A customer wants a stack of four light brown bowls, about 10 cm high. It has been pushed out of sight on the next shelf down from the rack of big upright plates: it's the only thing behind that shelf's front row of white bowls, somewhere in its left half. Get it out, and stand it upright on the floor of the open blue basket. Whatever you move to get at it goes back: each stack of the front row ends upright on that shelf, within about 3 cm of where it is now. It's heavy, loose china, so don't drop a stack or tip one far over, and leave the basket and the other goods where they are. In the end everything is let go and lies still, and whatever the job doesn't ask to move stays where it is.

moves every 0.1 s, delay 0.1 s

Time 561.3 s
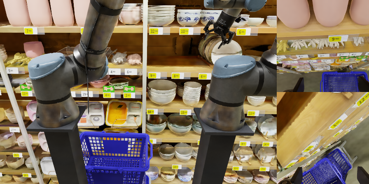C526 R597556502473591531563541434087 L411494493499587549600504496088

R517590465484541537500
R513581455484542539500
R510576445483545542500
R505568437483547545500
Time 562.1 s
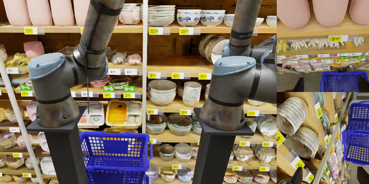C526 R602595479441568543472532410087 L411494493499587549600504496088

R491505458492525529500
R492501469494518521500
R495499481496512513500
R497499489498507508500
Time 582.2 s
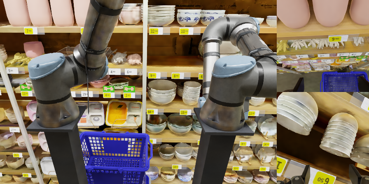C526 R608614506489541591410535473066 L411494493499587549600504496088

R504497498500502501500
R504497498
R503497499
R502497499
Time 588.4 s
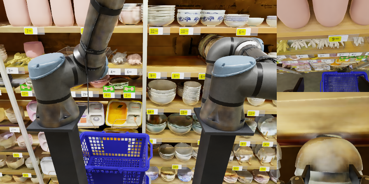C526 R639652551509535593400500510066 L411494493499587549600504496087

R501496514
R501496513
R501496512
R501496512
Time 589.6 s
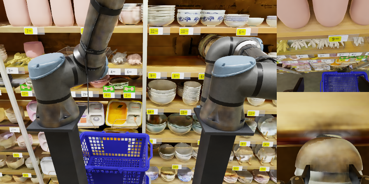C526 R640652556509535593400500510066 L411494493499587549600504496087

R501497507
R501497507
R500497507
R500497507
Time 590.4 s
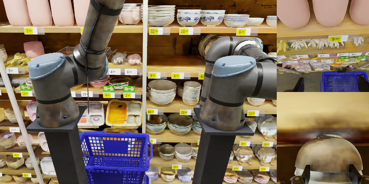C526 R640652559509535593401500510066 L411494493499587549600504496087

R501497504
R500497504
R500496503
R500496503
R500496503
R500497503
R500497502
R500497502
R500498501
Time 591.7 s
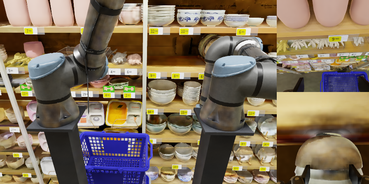C526 R640651560509534594400500510066 L411494493499587549600504496087

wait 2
R498499496
R496496492499501501500
R489489482499501502500
R483483473499501504500
R475475462499501506484
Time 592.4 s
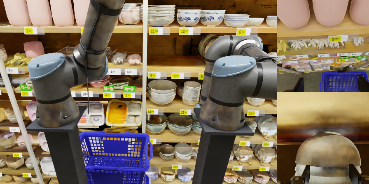C526 R639650558510534593401499510066 L411494493499587549600504496087

R470469454500501507484
R465464448500502508484
R461461445500502509490
R458460445500502510500
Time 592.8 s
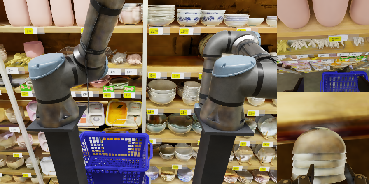C526 R632643549509535593401494511051 L411494493499587549600504496087

R456459446500502511500
R461466456500502509500
R468473466500502508500
R474479475499501506500
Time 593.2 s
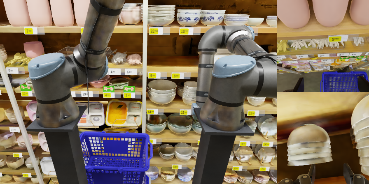C526 R622634537507535593402486513049 L411494493499587549600504496087

R478484480499501505500
R481486484499501504500
R483488486500501503500
R485489487500501503500
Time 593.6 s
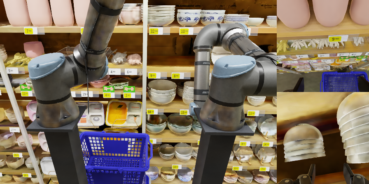C526 R617629532507536593403481514049 L411494493499587549600504496087

R488492490
R489493491
R490494492500501502500
R490494493
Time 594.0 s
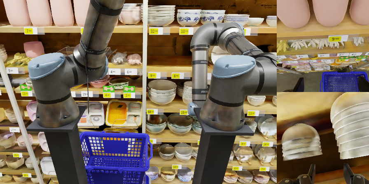C526 R613627529507536593403479515049 L411494493499587549600504496087

R490495493500501502500
R490495494
R491495494500501502500
R492496495
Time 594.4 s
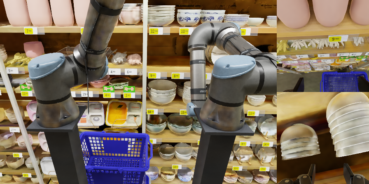C526 R611625528507536593404478515049 L411494493499587549600504496087

R493496495
R493496495499500502500
R494497496
R494497496
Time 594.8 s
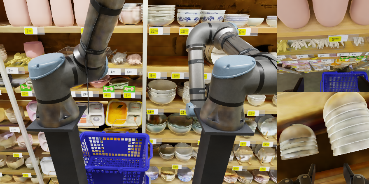C526 R609624527507536593404477516049 L411494493499587549600504496087

R495498496
R495498497
R497498497
R497498498
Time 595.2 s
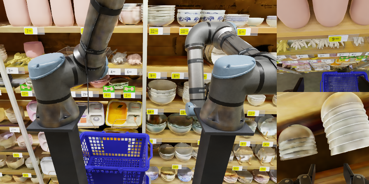C526 R608624526506536593404476516049 L411494493499587549600504496087

R497499498
R497499498500501501500
R496499497
R496499497
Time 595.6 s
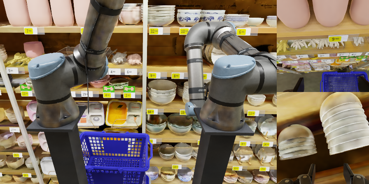C526 R608623526506536593404476516049 L411494493499587549600504496087

R496499497
R497499497
R497500496
R497500496
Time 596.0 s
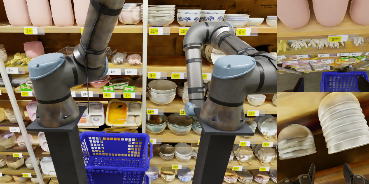C526 R607623526507536593405475517049 L411494493499587549600504496087

R497500497
R498500497
R498501498
R499501498
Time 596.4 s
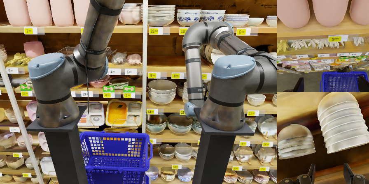C526 R606622525507536593405475517049 L411494493499587549600504496087

R499501498
R500501498
R500502499
hold
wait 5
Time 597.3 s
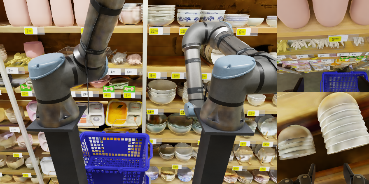C526 R606623525507536593405475517049 L411494493499587549600504496087

hold
R499500503502500500500
R498501505504499500500
R496503511506499500500
R495504515508498499500
R494505519510498499500
R495505517509498499500
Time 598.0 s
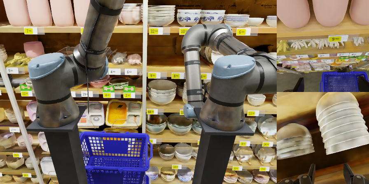C526 R605623527506532594404474515049 L411494493499587549600504496087

R496505518508498499500
R496505519506499499500
R497505521505499500500
R498505522504500500500
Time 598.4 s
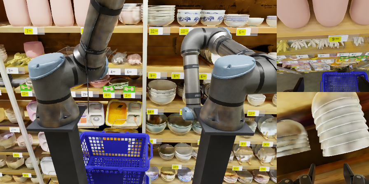C526 R604625532505526596404474512049 L411494493499587549600504496087

R499505519
R500506519
R501506519499500500500
R502506519
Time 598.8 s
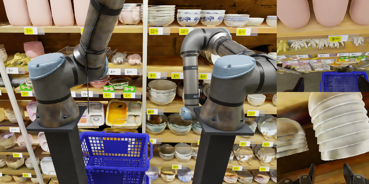C526 R604626536505523597404474511049 L411494493499587549600504496087

R502506518497500500500
R502503518
R502502516
R503502515498501501500
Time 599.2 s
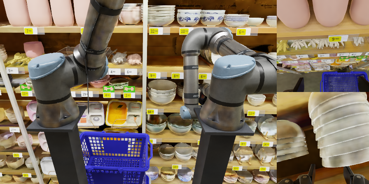C526 R604628541505526597404474512049 L411494493499587549600504496087

R503502513497501501500
R503502512497501501500
R503502511496501501500
R503501510497501501500
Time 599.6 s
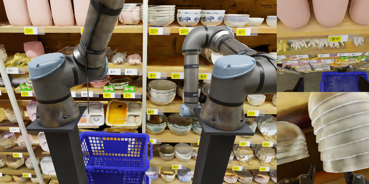C526 R605629544505528596404474513049 L411494493499587549600504496087

R503501509497500501500
R503500508
R503500508498500500500
R503500507
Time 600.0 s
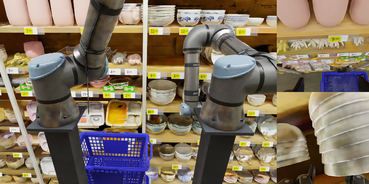C526 R606630546505531595405474514049 L411494493499587549600504496087

R502500506498501500500
R502499506
R502499505
R502499505498500500500
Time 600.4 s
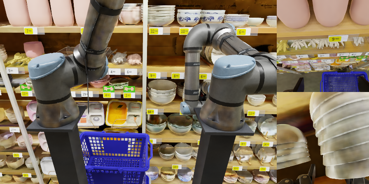C526 R606631547506533594405474515049 L411494493499587549600504496087

R502499505
R502499505
R502499505499500501500
R502499504
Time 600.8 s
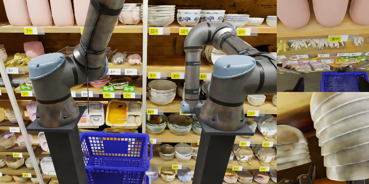C526 R606631548506534594405474515049 L411494493499587549600504496087

R502499504498501501500
R502499504
R502499504
R502499504
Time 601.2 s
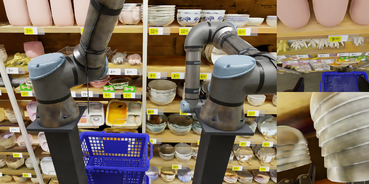C526 R607632549506535593405473516049 L411494493499587549600504496087

R501499503
R501499502
R501499502
R501498501
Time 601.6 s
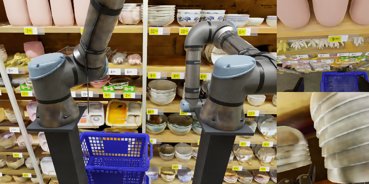C526 R607632549506536593405473516049 L411494493499587549600504496087

R501498501
R501498501
R501498501
R501498501
R502495502
R503491504
R503491504499500500460
R502492503500500500460
R502494502500500500460
R501496501
